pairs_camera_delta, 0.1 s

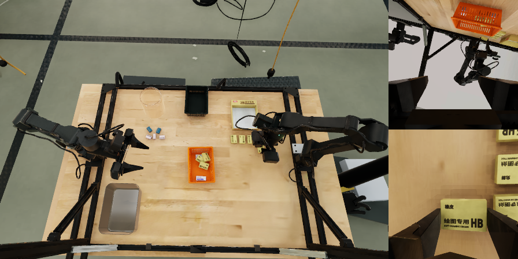R 304 84 1031, -15 48 87, 3 -87 49, 40. L -185 102 836, 96 24 12, 12 -78 62, 80. Camera 1009, 0 -40 -92

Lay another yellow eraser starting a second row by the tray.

R: position x=+0 y=+1 z=+3 rotation rx=-0.2 ry=+0.2 rz=-0.2 grip=-40 | L: position x=+0 y=+0 z=+0 rotation rx=+0.0 ry=+0.1 rz=+0.0
